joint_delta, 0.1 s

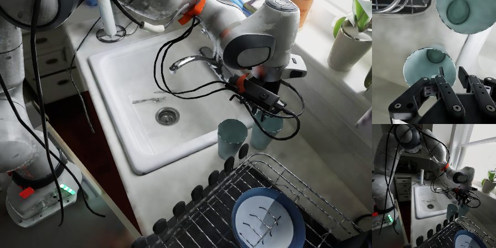R joints -14 23 -17 -107 2 133 -30, 556 -331 308, 0 -11 -99, 0 99 -11, 32. Camera 64 -514 932, 40 41 -82, 72 -70 0

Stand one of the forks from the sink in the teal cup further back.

R504484497502493481505501
